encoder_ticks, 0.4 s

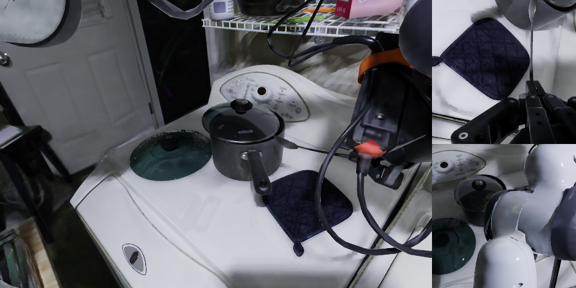R joints -16 41 -42 -76 59 85 2, 584 -353 172, 28 56 -78, 82 28 50, 3. Camera 214 -461 439, 51 65 -56, 74 -66 -8
1865,2509,1570,1182,2720,3013,2072,3

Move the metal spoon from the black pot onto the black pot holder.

1872,2542,1569,1124,2757,3066,2262,0
